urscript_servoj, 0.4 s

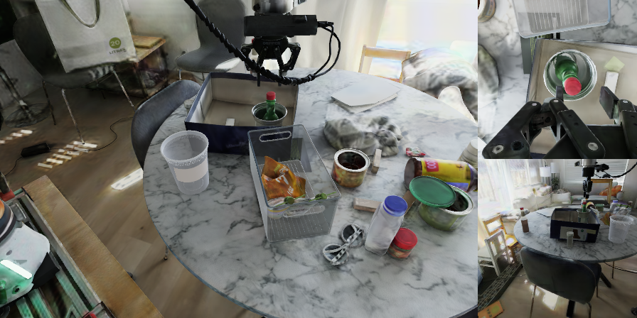R joints -16 26 2 -92 0 118 -55, 655 -164 221, -2 1 -100, -65 76 2, 50. Camera 133 -579 569, 51 53 -68, 69 -73 -6
servoj([-0.2789, 0.4497, 0.0365, -1.6048, -0.0011, 2.0611, -0.9655])
rq_move(111)

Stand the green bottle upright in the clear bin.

servoj([-0.2782, 0.4934, 0.0372, -1.6348, 0.0002, 2.1516, -0.9621])
rq_move(112)
